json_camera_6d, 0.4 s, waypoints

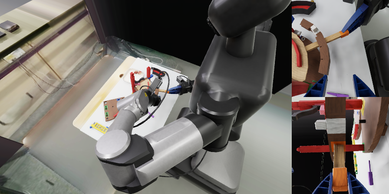R 162 -38 969, -98 19 -11, 0 52 86, 19. L 59 -8 792, 40 -11 91, 82 49 -31, 35. Camera 910, 0 -51 -86
{"right": {"position": [0.162, -0.038, 0.969], "rotation": [-0.214, -0.836, 0.505, 0.004, 0.516, 0.857], "gripper": 0.019}, "left": {"position": [0.059, -0.008, 0.792], "rotation": [0.409, -0.867, -0.286, 0.818, 0.487, -0.306], "gripper": 0.035}}

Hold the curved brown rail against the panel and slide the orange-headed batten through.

{"right": {"position": [0.147, -0.040, 0.970], "rotation": [-0.213, -0.836, 0.506, 0.004, 0.517, 0.856], "gripper": 0.000}, "left": {"position": [0.059, -0.008, 0.792], "rotation": [0.408, -0.867, -0.285, 0.819, 0.486, -0.306], "gripper": 0.035}}
